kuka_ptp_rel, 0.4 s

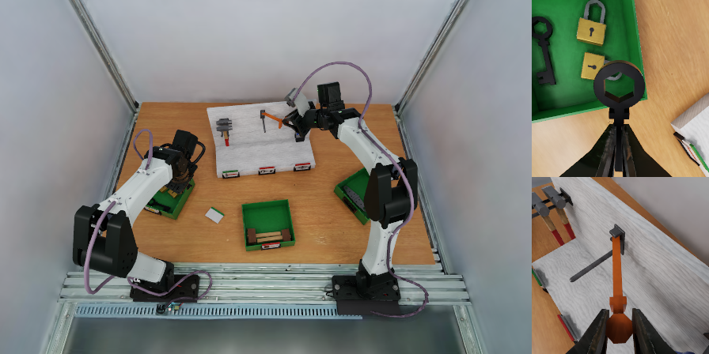R joints 17 112 98 -27 -32 -26, 490 -67 218, 45 69 -57, 83 -55 0, 18. L joints -14 84 62 -53 -16 -75, 310 275 130, 32 21 -92, 86 -48 19, 6. Camera -156 5 951, 50 0 -86, 0 -100 1

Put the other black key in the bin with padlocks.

R: GRIP(18.2)
L: PTP_REL {A1 12.85, A2 7.52, A3 2.69, A4 -3.15, A5 7.69, A6 5.90}
L: GRIP(0.0)
